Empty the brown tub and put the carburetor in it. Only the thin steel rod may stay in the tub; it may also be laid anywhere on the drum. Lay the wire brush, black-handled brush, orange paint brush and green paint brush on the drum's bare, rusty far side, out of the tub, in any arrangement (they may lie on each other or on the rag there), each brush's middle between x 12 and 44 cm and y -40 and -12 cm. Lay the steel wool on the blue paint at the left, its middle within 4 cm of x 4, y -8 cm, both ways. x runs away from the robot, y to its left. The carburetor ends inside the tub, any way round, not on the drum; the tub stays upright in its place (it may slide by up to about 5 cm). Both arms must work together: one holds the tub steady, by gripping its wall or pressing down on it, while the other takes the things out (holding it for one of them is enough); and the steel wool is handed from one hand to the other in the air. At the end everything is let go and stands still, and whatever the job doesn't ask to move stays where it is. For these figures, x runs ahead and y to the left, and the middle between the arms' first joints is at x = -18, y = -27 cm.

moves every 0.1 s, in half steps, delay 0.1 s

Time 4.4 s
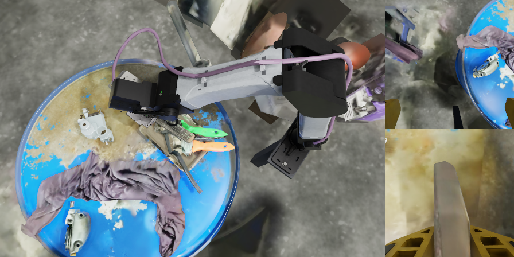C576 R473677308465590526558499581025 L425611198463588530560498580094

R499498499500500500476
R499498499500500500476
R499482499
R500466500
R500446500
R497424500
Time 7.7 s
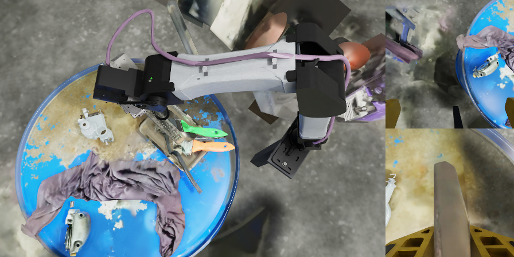C576 R471664311471590533577502564025 L425611198463588530560498580094

R518508522494598492490
R524510521494600489490
R530512521494600489490
R535514523493602486490
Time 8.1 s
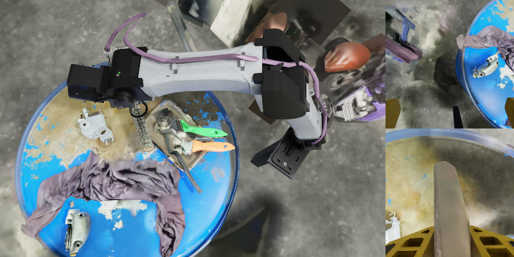C576 R467664314486591539597505522025 L425611198463588530560498580094

R541550520495592485490
R544584523495584485490
R549606517496558483490
R537608509498536485490
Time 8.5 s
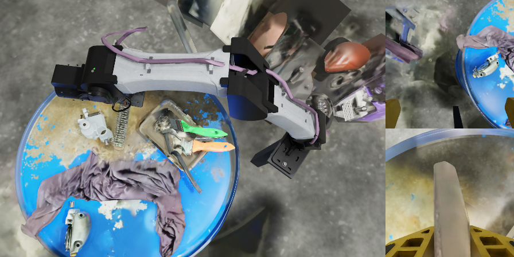C576 R468670317504593538598505479025 L425611198463588530560498580094

R526584501498518490490
R513568498500510494490
R510546498498506496490
R510534498498502496490
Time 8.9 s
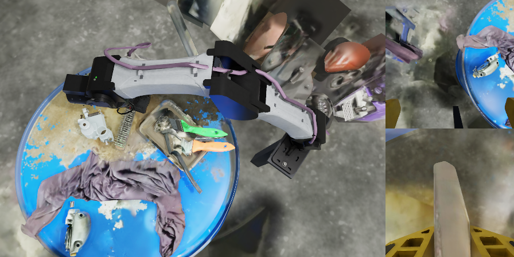C576 R470681318510592537595502468025 L425611198463588530560498580094

R515526498498502493490
R518524497498500490490
R518518497498500490490
R518518497496500489490
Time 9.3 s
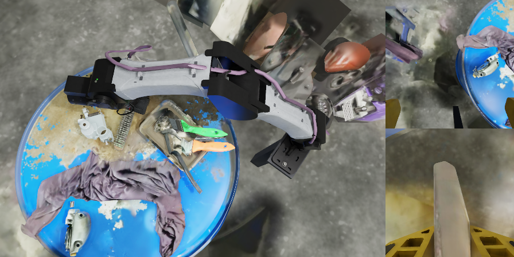C576 R470683318509592537595504468025 L425611198463588530560498580094

R518518497498500490514
R515516498498500490514
R514510499498500493512
R510504498
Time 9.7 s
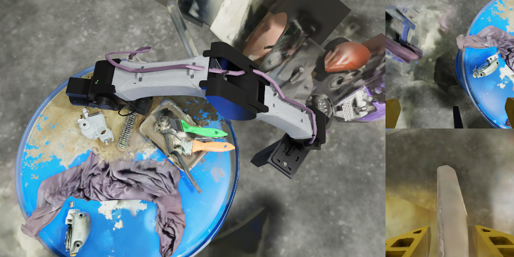C576 R471684318511592537595501468037 L425611198463588530560498580094

R506502500
hold
hold
hold
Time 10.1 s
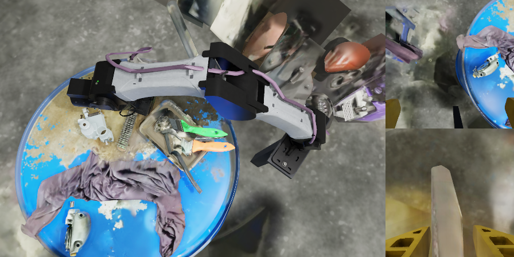C576 R472685318513592536595500468037 L425611198463588530560498580094

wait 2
R500472500 L521510513499502499500
R500446500 L544520526497502497500
R505400497497488503500 L584540547494504495500
R510364495495478506500 L608546559493504493500
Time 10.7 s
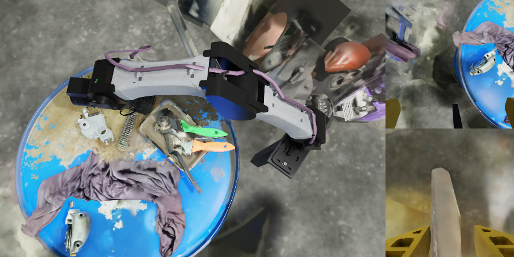C576 R473683317514592536595498468037 L430614202466589530563498578094

R531374490488452511500 L622552565493500493500
R540384488483432519500 L617554564491494495500
R547416486480418525500 L613558563491488495500
R529444485479410530500 L609558561491484495500
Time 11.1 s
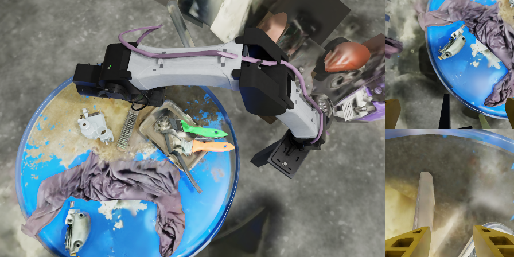C576 R482669316509595531599495487037 L453623215475592529573499569094

R515468484479404532486 L607558563491482495500
R507478480478402534486 L606562567491482495500
R509478478478400537493 L608566571491484495500
R507474477478400540500 L609566570491486495500
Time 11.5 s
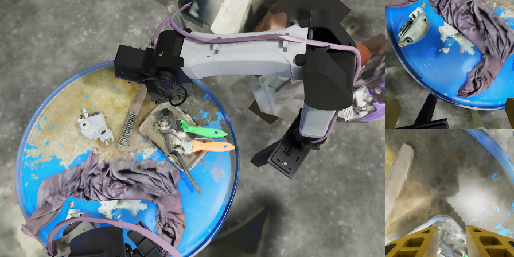C576 R493668314494598516596501528024 L474633227480595524575500566094

R501472477481406539500 L607568576491486495500
R499472477484414536500 L605568580491488495500
R488472481489430533500 L598568592495492493460
R486474482492444530500 L594564602498494493460
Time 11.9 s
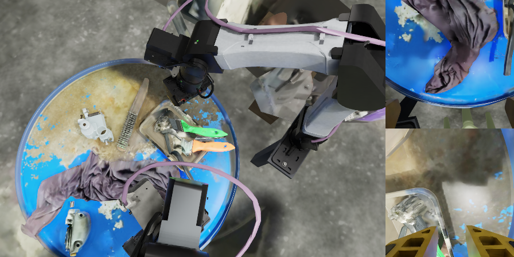C576 R500669312483598498578515561024 L494646239483597515576503565085

R479472487497462527500 L577562597499496492461
R475470492500476524500 L565560590498498490481
R474468496503486521500 L544544565498498493490
R474468499503490521500 L533530548498498493500
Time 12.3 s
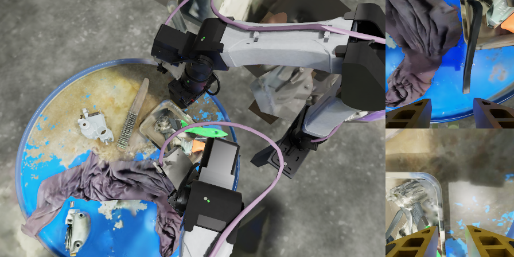C576 R502670310480598491567521572024 L506658254487598513576502565037

R476468500504494520500 L521512524
R475468502504494520500 L513502509
R477472501504496517500 L506498500
R484484500501496511500 L504498498
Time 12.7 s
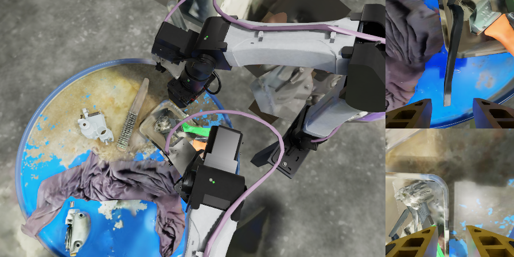C576 R500667310475596491563523574024 L508661259489599513576500565036

R492494501 L504498498
R496500499 L504498498
L503500497
L501504493
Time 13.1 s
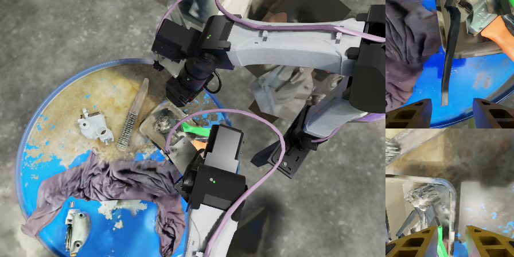C576 R498666310472595490561526575024 L509660260489598514576499565036

L499504492
L500502494
hold
hold
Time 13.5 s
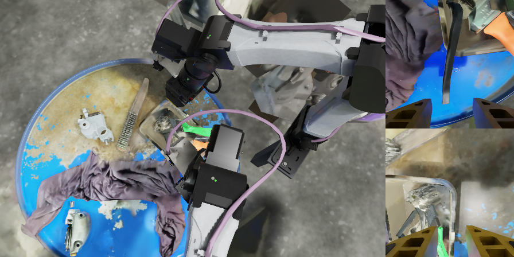C576 R498666310471595490561526575024 L509661259489599512576500565036

hold
hold
R494526500501502499500 L496526496500506500500
R486552498501504499500 L491550492500510500500
R481572497 L490574494500510500500
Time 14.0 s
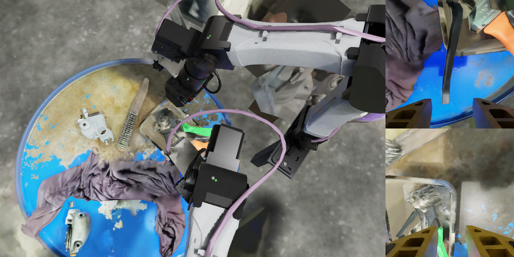C576 R498666310471595491561526575024 L509662258489599512576501565036

R479586497500506497500 L489578501503508500500
R477572496 L492558515507506498500
R476554494 L493548520507506498500
R479534497 L491534516506504500500
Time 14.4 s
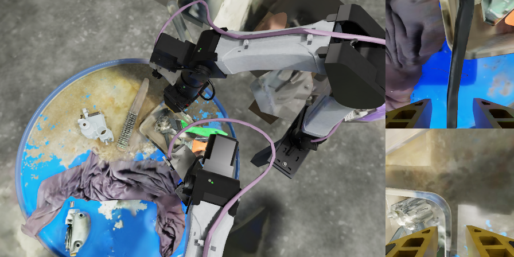C576 R496677310472595490563526573024 L509672257489599511578502563036

R487524497 L491524508
R496520496 L490516502
R500518494 L490514499
R502518494 L490512496
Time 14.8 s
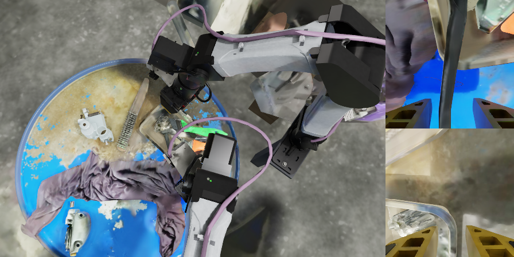C576 R494678310469595491562527573024 L509675259490599513578500562036

R502518494501500493500 L488512495
R504516496500500494500 L490510496
R504512498 L493504499
R503504500501502499476 L497500500500500500464
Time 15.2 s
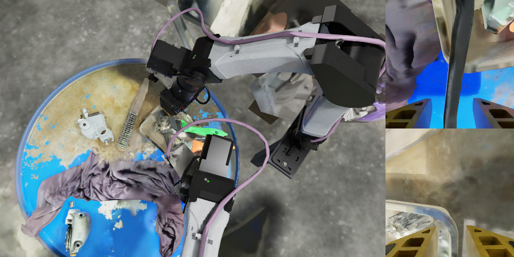C576 R494680309471595491563526573024 L508676258490599513579500562036

R500500500501500499476 L500500500500500500464
R500498500500500500491 L500500500500500500486
R501500501500500500494 L498500496499498501491
R501500501500500500494 L498500496499498501491
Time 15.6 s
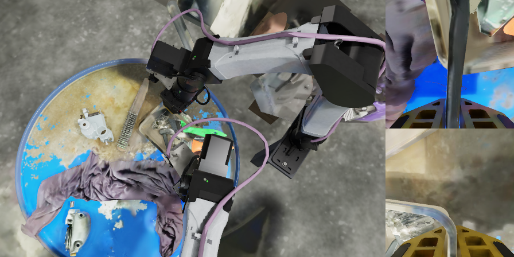C576 R494681309471595491563526573006 L508676259490599513579500561010

R501500501500500500494 L498500496499498501491
L498478490
L499458483
L497430479507500507491
L497404476516498515491
L494402479521498519491
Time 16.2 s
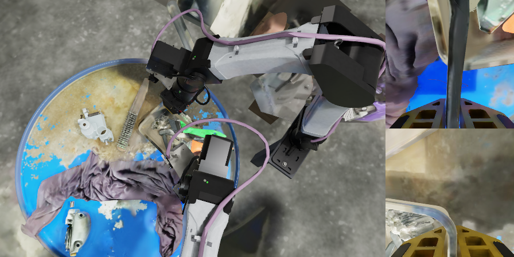C576 R494681309471595491563526573006 L508674257489598514579500561010

L495416488524498518491
L494448498518498513491
L492472501512496511491
L494482500507496507491
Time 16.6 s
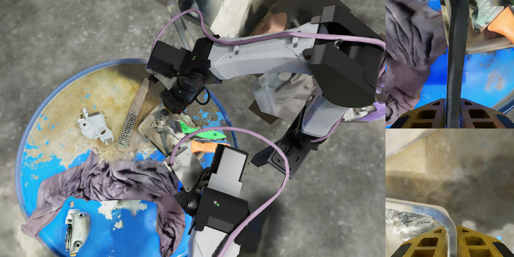C576 R494681309471595491563526573006 L507664255482596521579501561010

L499482501507498504491
L500480503509498502491
L503482503507500501491
L503482503507500501491
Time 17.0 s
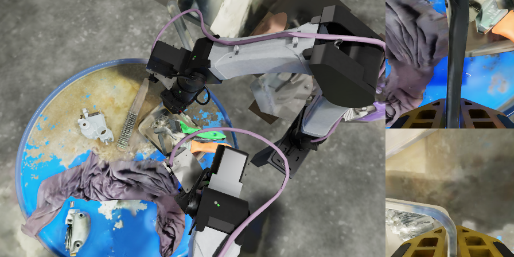C576 R494681309471595491563526573006 L507663255480596522579502562010

L500484503506500500491
L500490503
L500496503
hold
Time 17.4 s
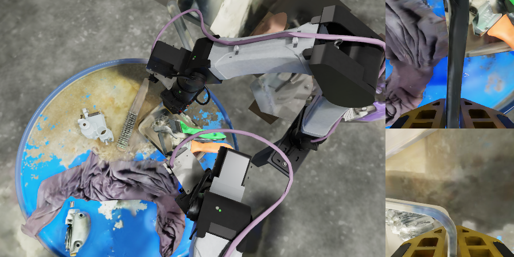C576 R494681309471595491563526573006 L507661255480595524579501562010

hold
L472500507501506501491
L444498512503512500491
L396496520504524501491
L361494527506532500491
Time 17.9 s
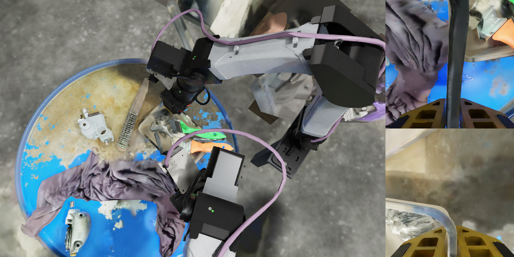C576 R494681309471595491563526573006 L502661256479595525580502561010

L349492535508544499491
L352494540508552499491
L358494545508560499491
L363494549511564499491
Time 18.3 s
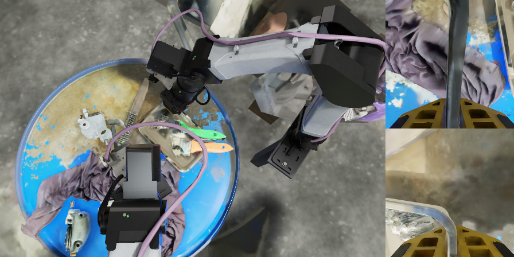C576 R494681309471595491563526573006 L473660258481594527585502553010

R500498500501500499519 L362494554511566499491
R501496501501500499519 L359494562513566501491
R509472502500500500514 L355500564514566499491
R513446501 L356504560514564499491
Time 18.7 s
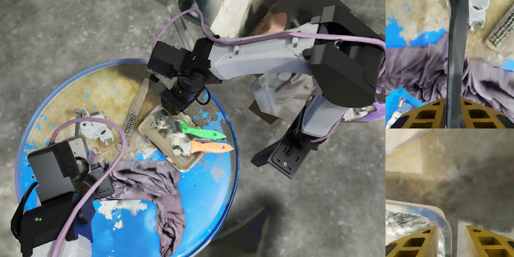C576 R495681310473596493564524573023 L447659261486594532594502535010

R533406484500488500500 L360528555511562496491
R548372470504480501500 L368548549508558497491
R568376438510460495500 L400582540507552495491
R588398410512446489500 L427602531507544493491
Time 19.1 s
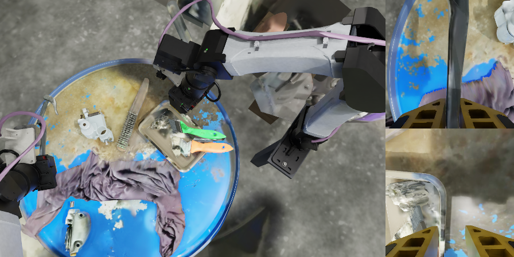C576 R501670308475597494561520576023 L419663268491592537599503515010

R606436383514434481511 L467606525507534493491
R617464380517434475511 L488596529511526494491
R613486397517442475506 L501570533514518496491
R601494413516450476500 L505556528514514496491
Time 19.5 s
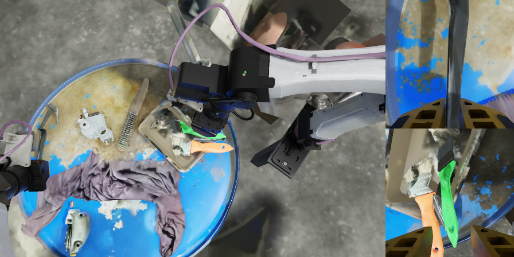C576 R516659291482598497533509594034 L412678267497594535600501504010

R574496443510466482500 L504544525512512495491
R554496460508476488500 L506538521511510494491
R531494480502490494500 L508532518509510492491
R516492488 L511530515507508493491
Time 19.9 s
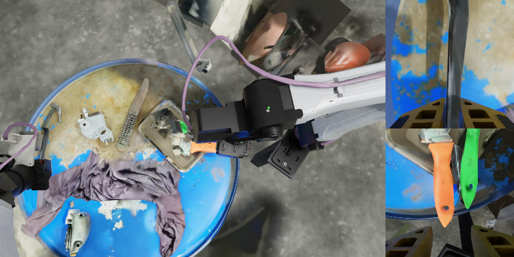C576 R527659281491600502513500599034 L411681269496593538600503502010

R507492493 L509528514507508493491
R502492491 L511528512505508491491
R502492491 L511528512505508491515
R502492491 L510526509505506491515
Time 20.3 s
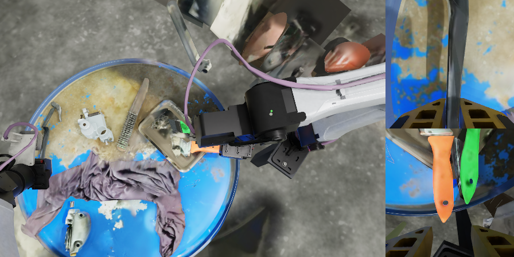C576 R528659281492600503512498599034 L411682270497592539600502501011

R501492490 L507514507505504494512
R501492490 L504504504
R498494490
R497494495
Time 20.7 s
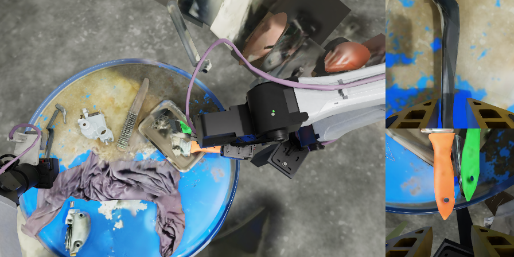C576 R529659281493600502513499599034 L413685271501591541600499499023

R496494496
R494494498
R494494500
R494496500
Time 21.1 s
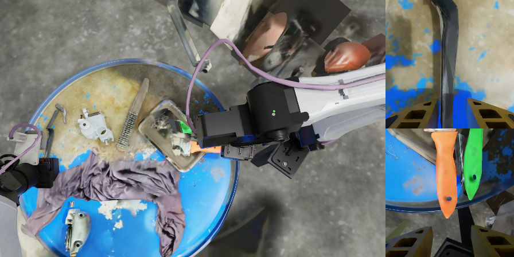C576 R528659280492600501513500599034 L413685271501591541600499499023

hold
hold
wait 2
R494526495 L499474499
R491554489 L499450499
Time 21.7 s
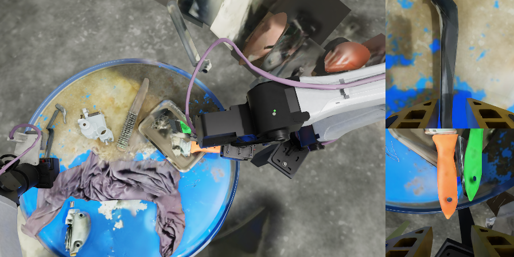C576 R528658280492600501513500599034 L413685271502591541600499499023

R491578489 L508406485501488493540
R494592492 L514364475503474487540
R491578495 L530350454507454474539
R489562498 L537348440511438467519
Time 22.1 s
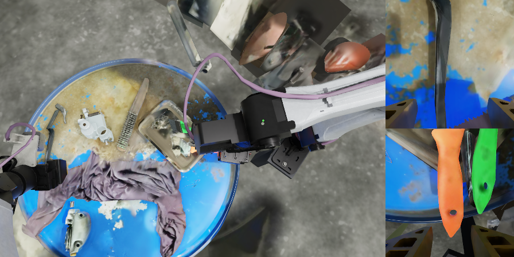C576 R528668279493600501512500599034 L416679268505592538600493504067

R489542498 L547366426512428460510
R494530498 L556394416508424451500
R500522500500500497466 L557412420508422448500
R506522500501500496466 L556414424510422447500
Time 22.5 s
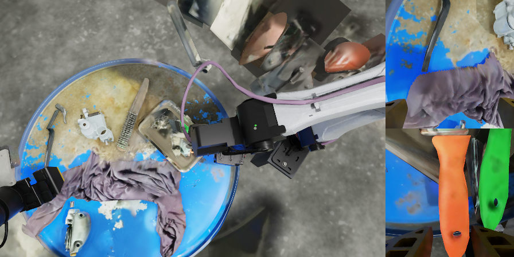C576 R526672278490600500512501599029 L422660257506589544591476535082

R516498500501500496477 L551416436510430453500
R523474499501500499477 L543418445509436460500
R523450499504500514477 L534436461508450470500
R517428499505500534490 L528454469506462476500
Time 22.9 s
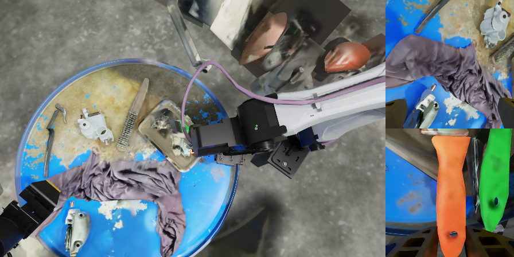C576 R527671278490599500512501599024 L428649246509586550568458561082

R507432504507502538490 L519470482505476483500
R505454510509504532490 L511478488504484490500
R507488514509506514490 L505480494502490494500
R508506512509504502490 L505480494503494497500
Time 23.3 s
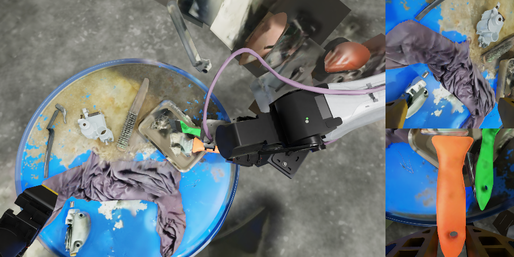C576 R528659277471596500510503599024 L431647244510585551557453568082

R504510511506504500490 L504478496504496498500
R503508508506504500490 L503476497506496500500
R503508508506502500490 L500478497
R503506508 L500482500
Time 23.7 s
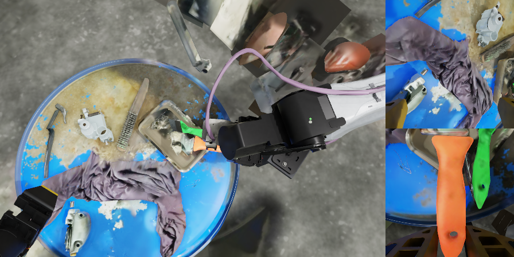C576 R528659277470595502511502599024 L431646243510585552554452569082

R502506507 L500490500
R499502504
hold
hold
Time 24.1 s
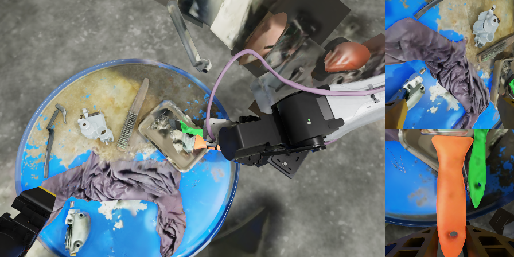C576 R529660278471596504512500599024 L432644243510584553554451568082

hold
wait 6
R475500513499498501490
R451498526500496503490
R404498548499490504490
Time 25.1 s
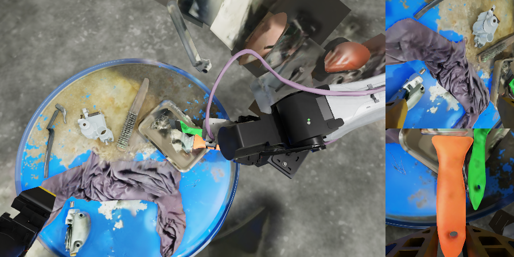C576 R527661279470595504512499599024 L432644243510584553554451568082

R365490562498484509490
R336482568498478514490
R327478569497472519490
R327480569497468519490
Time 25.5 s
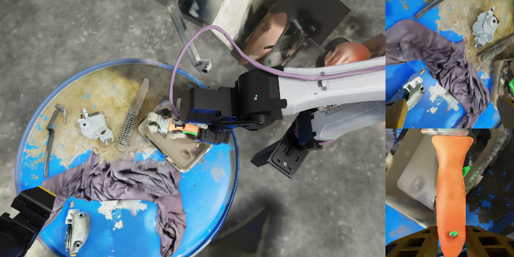C576 R510662291472596505513499599024 L432644243510584553554451568082

R331482570497468516490
R333486571498470514490
R337488569498470514490
R344506570497472513490
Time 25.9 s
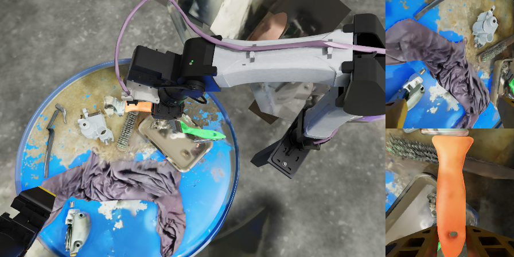C576 R483661304466594502503499600024 L432644243510584553554451568082

R353524570496474510490
R390566555496476504490
R422600537494480500490
R463610515494484498490
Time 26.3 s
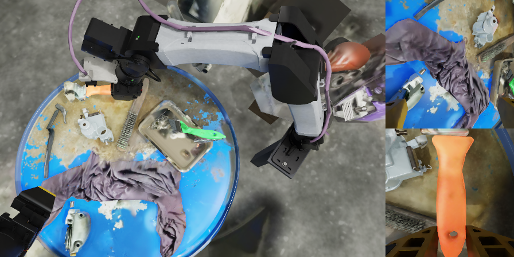C576 R460667316461592500494498600024 L432644243510584553554451568082

R473600506495488503490
R479568503496492507490
R483552504496494507490
R486536504495496506490
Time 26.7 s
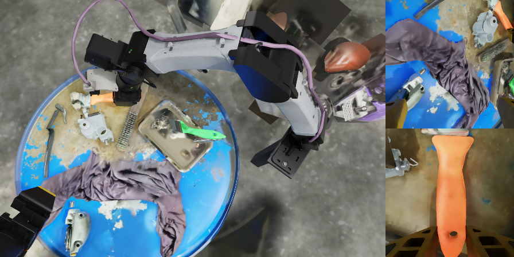C576 R458681316463593497490499599024 L432644243510584553554451568082

R490528502495496503490
R496524502494496500490
R499522501494496500490
R500522500493496499490
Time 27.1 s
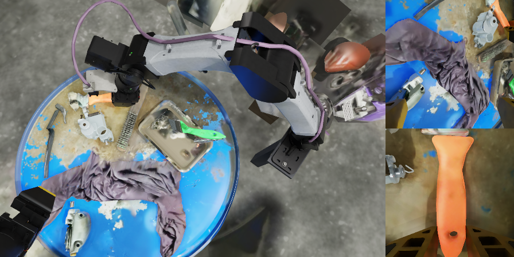C576 R456682317461592498489498599024 L432644243510584553554451568082

R501522501493496499490
R503520500494498498514
R504516501497498497510
R507512498498500496509
